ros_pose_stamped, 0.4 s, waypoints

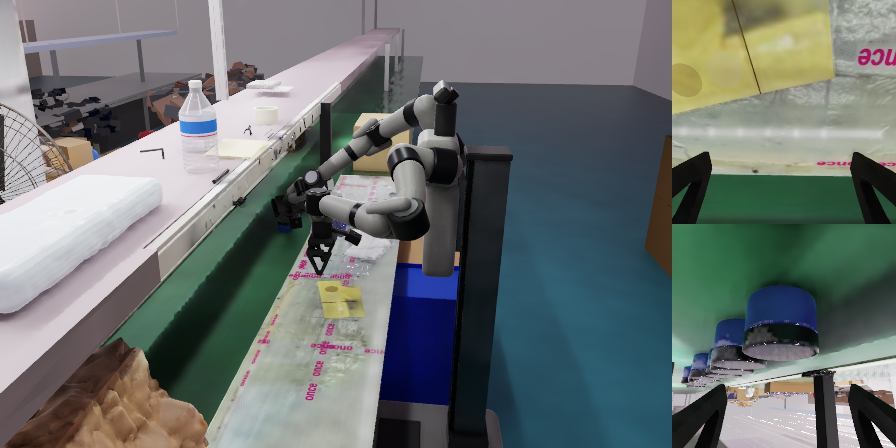R 555 -409 78, 35 -61 -71, 86 50 -1, 76. L 312 183 137, 2 0 -100, -2 100 0, 89. Camera 41 1729 834, 14 -93 -34, -99 -15 0
right_pose: {position: {x: 0.5551, y: -0.4094, z: 0.0785}, orientation: {x: 0.459, y: 0.803, z: -0.195, w: 0.327}}
right_gripper: {position: 0.0765}
left_pose: {position: {x: 0.3122, y: 0.1830, z: 0.1374}, orientation: {x: -0.011, y: 1.000, z: 0.000, w: 0.008}}
left_gripper: {position: 0.0894}

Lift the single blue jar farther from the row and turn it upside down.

right_pose: {position: {x: 0.5613, y: -0.4301, z: 0.0371}, orientation: {x: 0.461, y: 0.799, z: -0.195, w: 0.333}}
right_gripper: {position: 0.0768}
